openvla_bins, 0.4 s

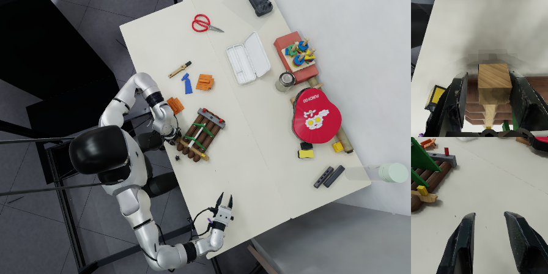R 83 232 892, 29 -80 53, 95 30 -6, 29. L -130 13 1034, 21 31 93, 57 -81 14, 38. Camera 1040, 0 -19 -98

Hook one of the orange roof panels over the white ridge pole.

128 128 128 128 128 128 91 124 121 104 128 128 128 121
